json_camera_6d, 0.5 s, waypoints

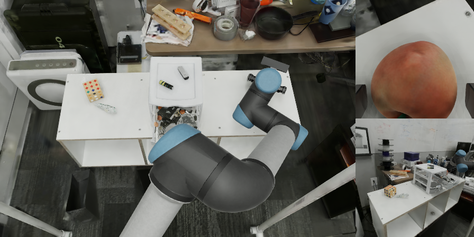R 341 -130 1202, 25 -6 97, 90 39 -21, 85. Camera 1053, 0 -46 -89
{"arm": {"position": [0.341, -0.130, 1.202], "rotation": [0.361, -0.921, -0.146, 0.899, 0.385, -0.206], "gripper": 0.085}}

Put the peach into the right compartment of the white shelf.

{"arm": {"position": [0.346, -0.133, 1.221], "rotation": [0.373, -0.915, -0.154, 0.891, 0.400, -0.214], "gripper": 0.085}}
